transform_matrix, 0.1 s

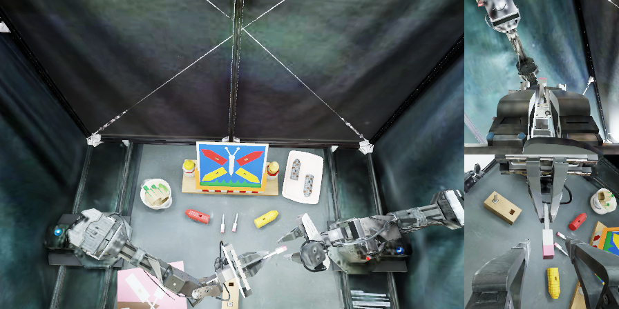R -64 -152 310, -15 77 -62, 82 45 36, 39. L -81 -107 291, 45 -89 -1, 84 42 33, 4. Camera -217 18 1244, 43 -2 -90, 2 -100 3
right matrix: -0.552 0.820 -0.151 -0.064 0.456 0.449 0.769 -0.152 0.698 0.355 -0.621 0.310; gripper: 0.039
left matrix: 0.293 0.843 0.452 -0.081 0.160 0.423 -0.892 -0.107 -0.943 0.334 -0.011 0.291; gripper: 0.004

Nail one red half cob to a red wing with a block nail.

right matrix: -0.552 0.819 -0.154 -0.065 0.448 0.447 0.775 -0.152 0.703 0.359 -0.614 0.314; gripper: 0.040
left matrix: 0.293 0.842 0.453 -0.082 0.161 0.423 -0.892 -0.107 -0.942 0.334 -0.012 0.291; gripper: 0.000
